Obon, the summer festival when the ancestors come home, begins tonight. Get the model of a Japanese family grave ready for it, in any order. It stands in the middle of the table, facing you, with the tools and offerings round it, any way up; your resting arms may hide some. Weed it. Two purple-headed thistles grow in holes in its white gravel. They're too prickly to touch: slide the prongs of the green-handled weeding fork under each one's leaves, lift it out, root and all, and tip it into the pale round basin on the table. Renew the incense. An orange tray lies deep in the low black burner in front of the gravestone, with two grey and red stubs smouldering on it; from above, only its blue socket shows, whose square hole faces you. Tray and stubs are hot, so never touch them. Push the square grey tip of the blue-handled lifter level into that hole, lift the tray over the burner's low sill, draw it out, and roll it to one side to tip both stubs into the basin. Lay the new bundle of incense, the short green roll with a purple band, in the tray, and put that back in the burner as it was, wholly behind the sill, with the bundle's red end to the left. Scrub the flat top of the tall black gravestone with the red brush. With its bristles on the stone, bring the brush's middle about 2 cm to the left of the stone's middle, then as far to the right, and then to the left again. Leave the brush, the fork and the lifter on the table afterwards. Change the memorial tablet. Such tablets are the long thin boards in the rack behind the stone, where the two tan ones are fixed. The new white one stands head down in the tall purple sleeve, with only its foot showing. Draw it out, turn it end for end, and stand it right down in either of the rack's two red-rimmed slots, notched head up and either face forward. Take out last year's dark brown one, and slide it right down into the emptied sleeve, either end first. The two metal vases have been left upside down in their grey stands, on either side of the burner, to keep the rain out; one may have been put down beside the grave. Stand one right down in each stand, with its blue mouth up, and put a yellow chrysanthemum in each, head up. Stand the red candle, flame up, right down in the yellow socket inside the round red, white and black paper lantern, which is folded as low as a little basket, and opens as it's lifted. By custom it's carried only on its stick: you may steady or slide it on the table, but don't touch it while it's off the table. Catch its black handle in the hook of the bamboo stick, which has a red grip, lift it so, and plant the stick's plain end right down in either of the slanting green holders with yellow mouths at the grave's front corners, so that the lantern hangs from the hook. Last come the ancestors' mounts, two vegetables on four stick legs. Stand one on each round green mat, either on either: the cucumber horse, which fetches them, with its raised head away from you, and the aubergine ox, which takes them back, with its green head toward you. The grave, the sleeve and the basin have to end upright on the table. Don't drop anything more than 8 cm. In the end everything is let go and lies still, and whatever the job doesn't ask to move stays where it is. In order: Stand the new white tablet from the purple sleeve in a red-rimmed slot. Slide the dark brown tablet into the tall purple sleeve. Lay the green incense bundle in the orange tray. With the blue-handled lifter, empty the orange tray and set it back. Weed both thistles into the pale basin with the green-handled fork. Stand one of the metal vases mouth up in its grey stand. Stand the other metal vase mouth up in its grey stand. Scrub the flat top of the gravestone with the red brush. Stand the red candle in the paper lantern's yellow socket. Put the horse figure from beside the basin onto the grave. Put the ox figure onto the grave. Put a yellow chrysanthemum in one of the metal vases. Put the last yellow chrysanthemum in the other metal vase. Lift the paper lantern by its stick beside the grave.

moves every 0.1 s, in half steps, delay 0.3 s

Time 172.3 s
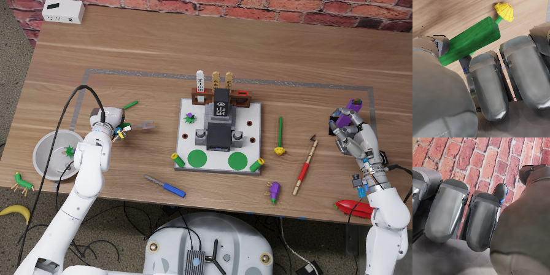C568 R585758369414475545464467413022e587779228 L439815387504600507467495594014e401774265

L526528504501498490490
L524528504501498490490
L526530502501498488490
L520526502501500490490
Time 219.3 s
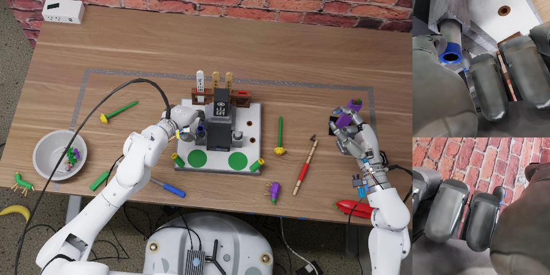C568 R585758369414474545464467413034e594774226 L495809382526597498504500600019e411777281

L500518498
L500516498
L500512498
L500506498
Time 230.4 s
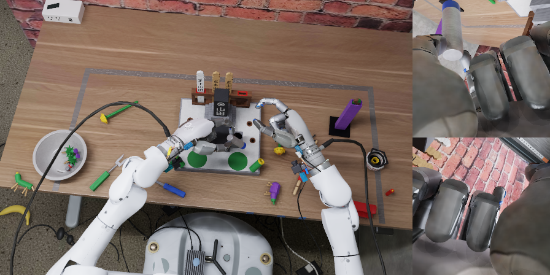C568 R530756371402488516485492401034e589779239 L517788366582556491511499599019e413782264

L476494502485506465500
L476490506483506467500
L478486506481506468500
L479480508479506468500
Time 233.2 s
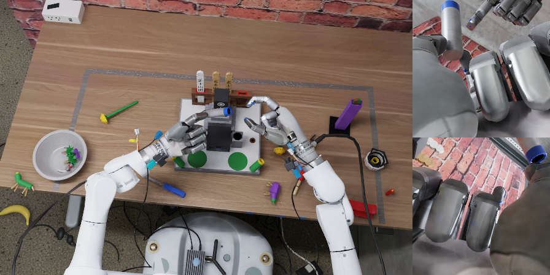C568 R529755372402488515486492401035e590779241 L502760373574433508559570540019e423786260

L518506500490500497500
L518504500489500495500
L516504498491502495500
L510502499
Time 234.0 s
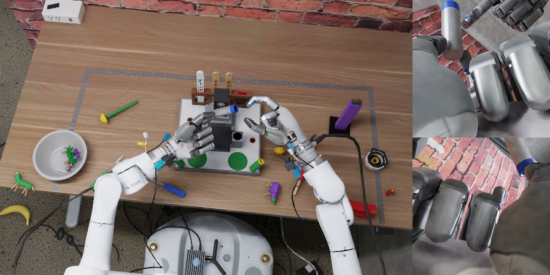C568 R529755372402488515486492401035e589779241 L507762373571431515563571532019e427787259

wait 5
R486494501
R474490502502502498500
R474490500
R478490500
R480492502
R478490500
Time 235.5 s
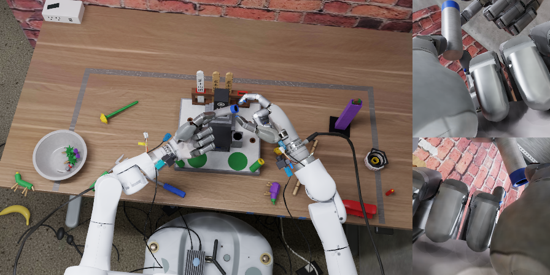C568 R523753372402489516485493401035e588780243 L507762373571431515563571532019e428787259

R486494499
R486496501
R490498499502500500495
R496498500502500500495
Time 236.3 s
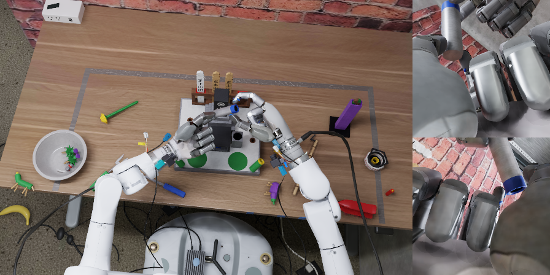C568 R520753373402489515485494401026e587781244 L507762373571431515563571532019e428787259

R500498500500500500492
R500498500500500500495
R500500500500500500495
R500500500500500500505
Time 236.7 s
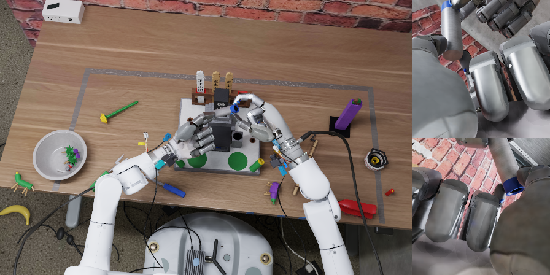C568 R520753373402489515485494401020e587781244 L507762373571431516563571532019e428787259

hold
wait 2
L500500500500500500521
L500500500500500500521
L500500500500500500512
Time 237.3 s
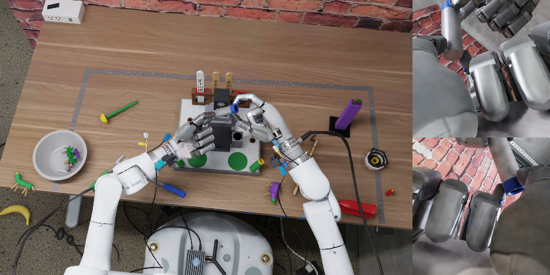C568 R519753373402489515485494401020e587781244 L507762373571431516563571532021e428787259

hold
hold
hold
hold
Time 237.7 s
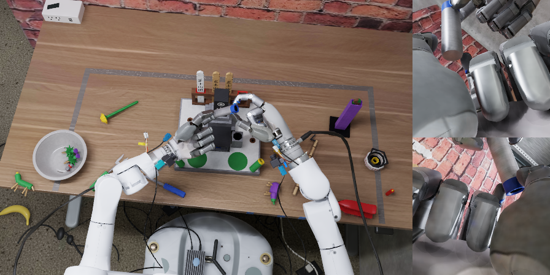C568 R520753373402489515485494401020e587781244 L507762373571431515563571532034e427787259

L486514497
L475526494
L470534499
L480520502
L482516502
L482514500
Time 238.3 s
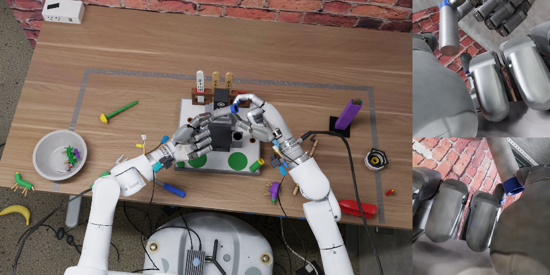C568 R520753373402489515485494401020e587781244 L504765372570431515563571531034e426786258

L482518500
L484514500
L486514499
L484514502
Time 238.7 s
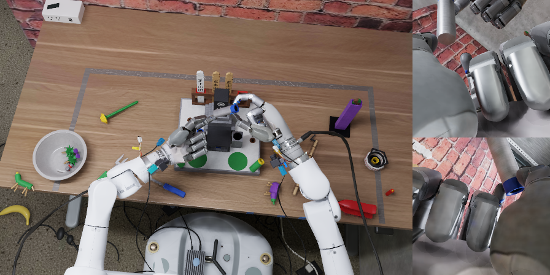C568 R520753373402489515485494401020e587781244 L501767372570431515563571531034e424786257

L484514502
L488510501
L494506501
L496502502
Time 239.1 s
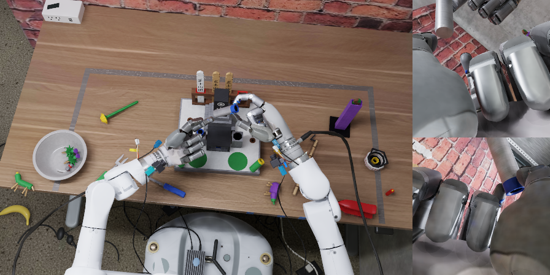C568 R520753373402489515485494401020e587781244 L499770371570431515563571531034e422786256

L496502502
L496502502
L496502502
L496502502
L496500502
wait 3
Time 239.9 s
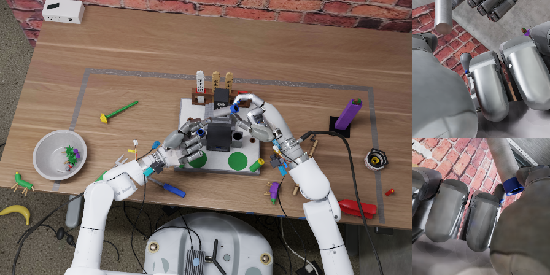C568 R520753373402489515485494401020e587780244 L498770371570431515563571531034e422786255

hold
R504502504499498486500 L476490504509492511500
R507506507497498470500 L452478505520486520500
R511506511501496464500 L432470506524482524500
R509508509501494466500 L430472505524484522500
R509506507500498478500 L454482502515490513500
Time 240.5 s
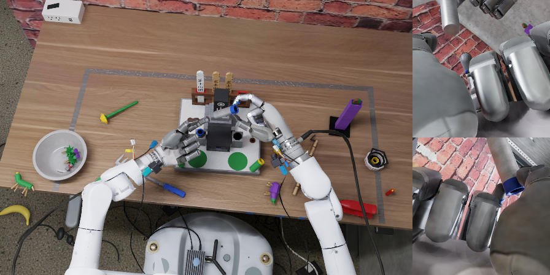C568 R520755374401499515485493401019e590779245 L494769372575435515556573539034e420785254

R507510507502498480500 L454486502513490513500
R507522507500496474500 L442484501518488516500
R507522509500496478500 L444484503515490515500
R509526509500498478500 L444488503513490515500
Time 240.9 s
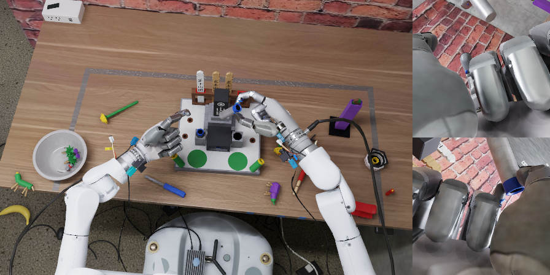C568 R522757375403520512487496401019e598773250 L482764373581443514541573554034e413782250

R509538509500496474500 L436488504518488516500
R509536509498496478500 L440488506515490515500
R509540511498498478500 L440490504515490515500
R509554511500498474500 L432488504518488518500
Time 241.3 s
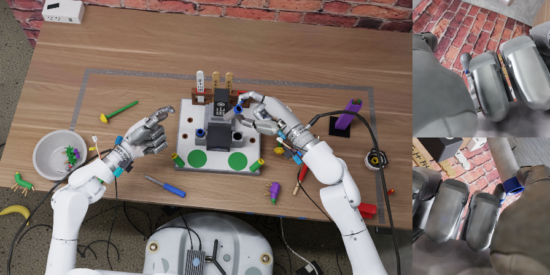C568 R523763377406534510489497401019e602770253 L471762374586450514530570564034e409780247

R507550507498496476500 L436492504516488517500
R507556507498496478500 L438492504515488515500
R507564509500498476500 L434494504516488517500
R507562507498498478500 L438496506513490515500e479484488
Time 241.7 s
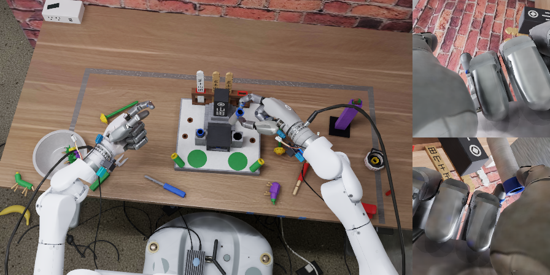C568 R525773379414550507490498400019e605767256 L458760375590459516516565575034e405777244

R502562504498496480500 L438496506515490515500
R507568505498496480500 L434498506518488518500
R504558504498498484500 L444500505515488515500
R502546502499498490500 L450498505513488513500
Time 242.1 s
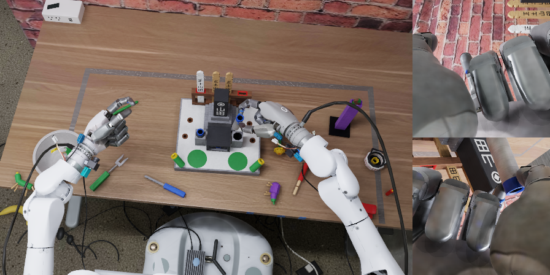C568 R527786380422563506492499400019e606765259 L446758376593467519503557582034e402775241

R500538502499498494500 L456500502513490513500
R502536502499500494500 L456498502513490513500
R500524502 L468500503509494509500
R498510500 L476502502507494507500
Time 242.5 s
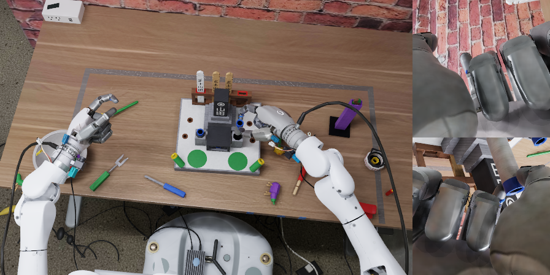C568 R527795380427568504493499400019e606765260 L436758377594475523491547588034e401774240

R498504500 L478502502509494507500
L480500502509494507500
L482502502507496505500
L484498502505496506500
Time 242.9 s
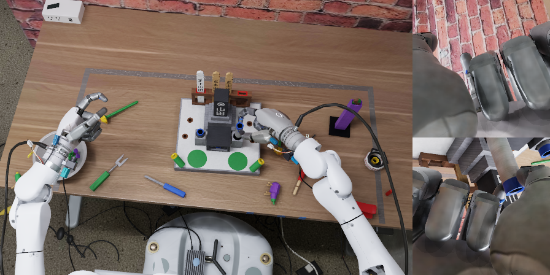C568 R527797381428569505492499400019e606765260 L432758377594479525486542590034e401774239

L484500502505496506500
L484498502507496505500
L488502501504498504500
L496500500
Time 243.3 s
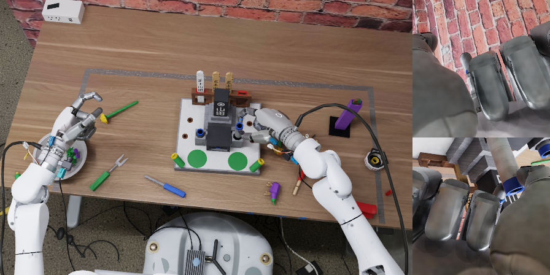C568 R527797380428569505492499400019e605765260 L429758377595482527481538591034e401774239

hold
hold
hold
R500506500
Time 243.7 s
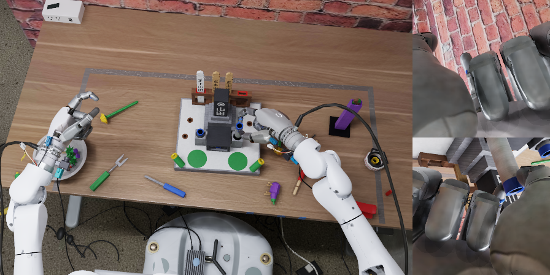C568 R527797381428569505492499400019e605765260 L427758378595483528480536591034e402774239

R500510498
R500514498
R500518498
R500520498
R500520496
R500512496
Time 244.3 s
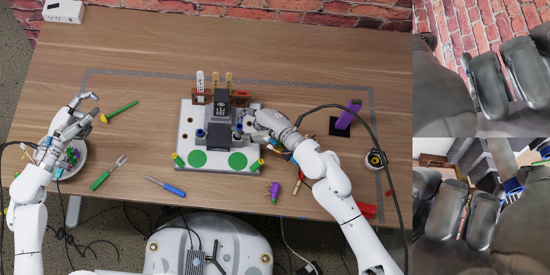C568 R527799381428569505492499400019e605766260 L427758378595483528480536591034e402774239

R500512498
R500514498
R500512498
R500506498
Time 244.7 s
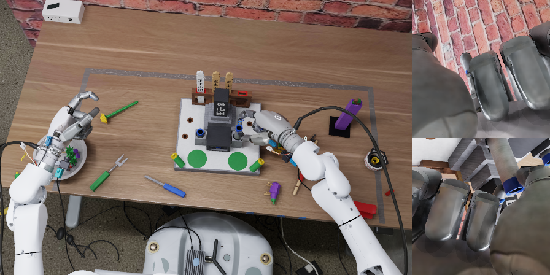C568 R527802381428569505493499400019e605766260 L427758378595483528480536591034e402774239

hold
hold
hold
hold
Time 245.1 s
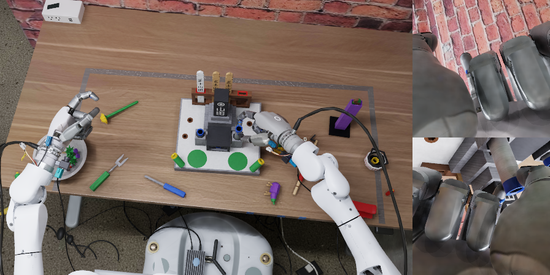C568 R527803380428569505492499400019e604767260 L427758378595483528480536591034e402774239

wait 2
R500510500
R500518500
R500526500
R500528500
R500520500
R500516500
R500514500
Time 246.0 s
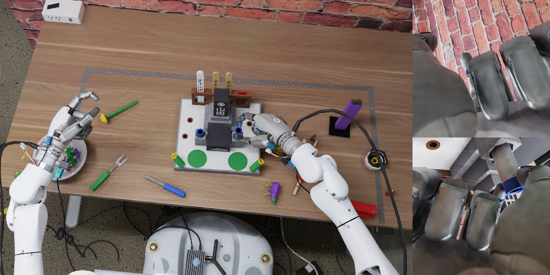C568 R527807380428569505492499400019e603767259 L427758378595483528480536591034e402774239

R500516500
R500512500
R500512500
R500514500
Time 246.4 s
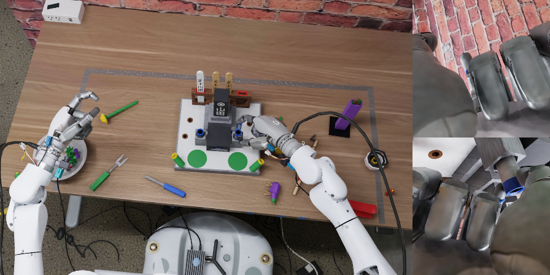C568 R527810380428569505492499400019e603768259 L427758378595483528480536591034e402774239

R500514500
R500508500
hold
hold
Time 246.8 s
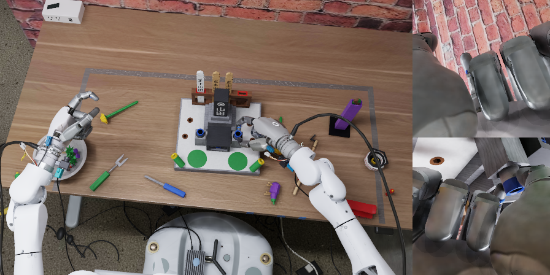C568 R527813380428569505492499400019e602769260 L427758378595483528480536591034e402774239

hold
R500500500498500498520
R500500500498500498520
R500498500500500500512
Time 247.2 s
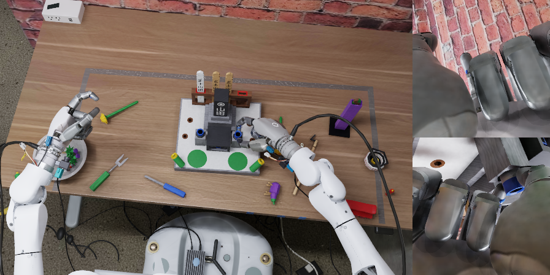C568 R527813380428569505492499400019e602769260 L427758378595483528480536591034e402774239

R500496502
hold
hold
hold
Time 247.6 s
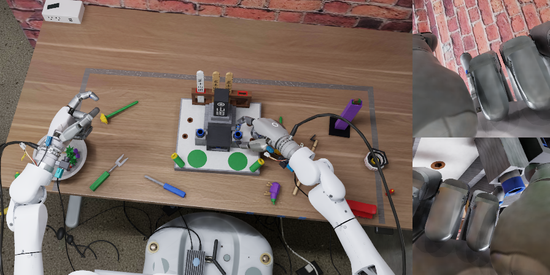C568 R527813380428569504492498400034e602768260 L427758378595483528480536591034e402774239

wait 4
R506490499
R512482499
R520472498
R524466498
R528460497
R530456497
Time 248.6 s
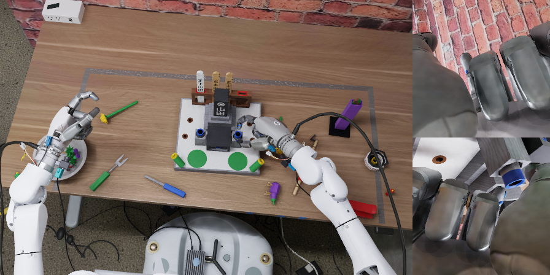C568 R529810380428569504492498400034e604767259 L427758378595483528480536591034e402774239

R544474482500502496500
R559494468499502494500
R566508458497504492500
R541508470499502494500
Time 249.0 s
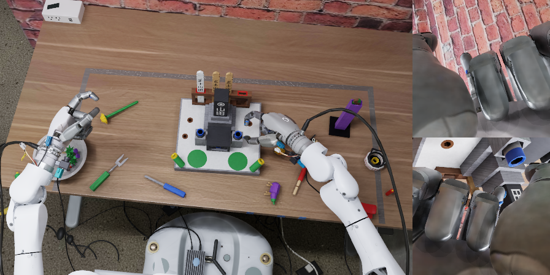C568 R535802379428569505492499400034e608763257 L427758378595483528480536591034e402774239

R539508470499502494507
R551508463499502494507
R566508458497504494505
R541508470
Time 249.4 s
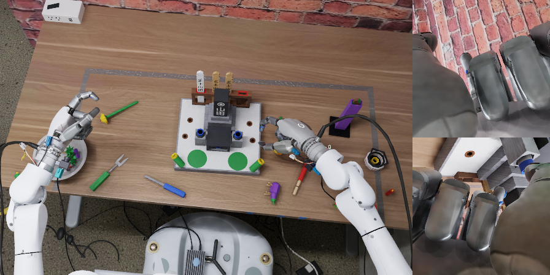C568 R545803374431572506490499401037e613758250 L427758378595483528480536591034e402774239

R539510468498502496500
R549510463500502496500
R564512458499502494500
R543514470
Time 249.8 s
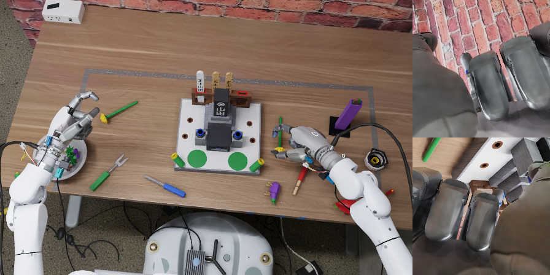C568 R555803368433574507488498401041e616753243 L427758378595483528480536591034e402774239

R545514470498502496505
R553512465498502496505
R568516459497504494500
R544514472
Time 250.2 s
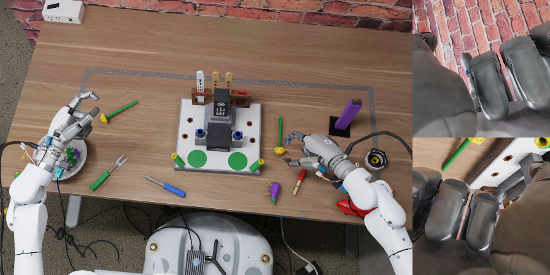C568 R565804362435575508487499401043e618748237 L427758378595483528480536591034e402774239

R541516470498502496500
R551514463498502496500
R568518457498504496500
R544514472
